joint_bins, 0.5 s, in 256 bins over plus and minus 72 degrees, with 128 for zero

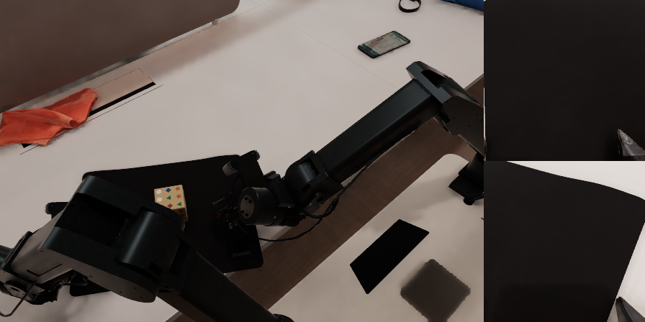R joints 69 139 100 -21 47 61, 308 156 16, 80 5 -60, -3 -99 -13, 87. L joints 38 124 77 -31 53 71, 414 431 14, 55 -58 -60, -68 -73 8, 87. Camera -59 442 704, 49 -41 -77, -64 -77 0

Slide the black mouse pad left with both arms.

128 141 153 119 126 125 254 134 135 140 118 128 134 255
